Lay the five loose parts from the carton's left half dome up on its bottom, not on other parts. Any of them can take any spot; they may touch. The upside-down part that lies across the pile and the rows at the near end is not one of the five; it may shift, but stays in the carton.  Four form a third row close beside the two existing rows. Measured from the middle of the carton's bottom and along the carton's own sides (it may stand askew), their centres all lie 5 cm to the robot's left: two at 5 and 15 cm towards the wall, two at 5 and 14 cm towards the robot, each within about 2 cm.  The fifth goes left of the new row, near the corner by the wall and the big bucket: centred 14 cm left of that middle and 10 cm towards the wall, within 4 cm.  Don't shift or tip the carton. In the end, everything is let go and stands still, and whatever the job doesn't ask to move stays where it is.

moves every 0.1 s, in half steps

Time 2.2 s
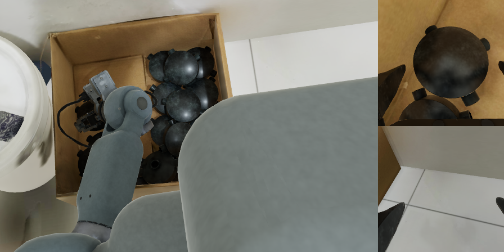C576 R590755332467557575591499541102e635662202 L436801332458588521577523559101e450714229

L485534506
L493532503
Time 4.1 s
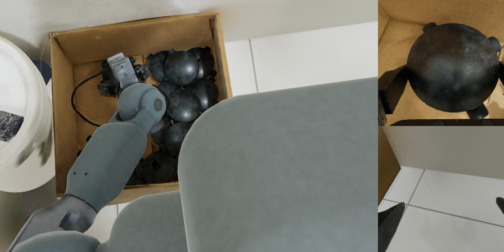C576 R590755332467557575591499541102e635662202 L453800361471579555590502544090e437710242

L520534529508506499490
L505536509
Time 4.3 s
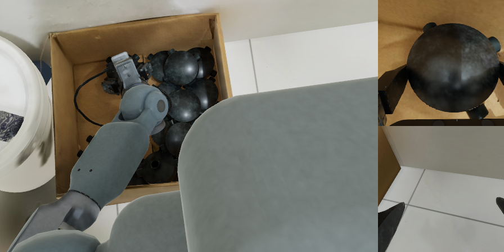C576 R590755332467557575591499541102e635662202 L454802363472577557590501543090e438711243

L502530502
L498516502500500500514
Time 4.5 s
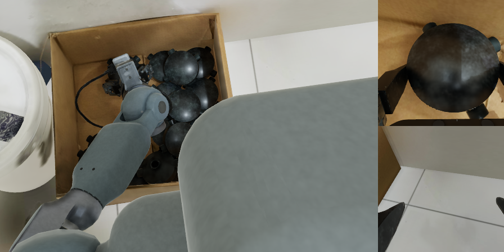C576 R590755332467557575591499541102e635662202 L455806363472577557591501543090e440711244

L500506502500500500512
L502498502502500500510
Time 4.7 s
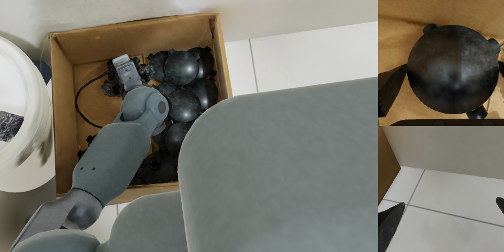C576 R590755332467557575591499541102e635662202 L454806363472577557590501543099e440711245

Le491496505
Le491496505
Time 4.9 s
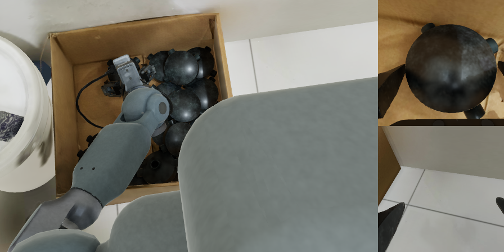C576 R590755332467557575591499541102e635662202 L455806363472577557590501543100e439711245

hold
hold
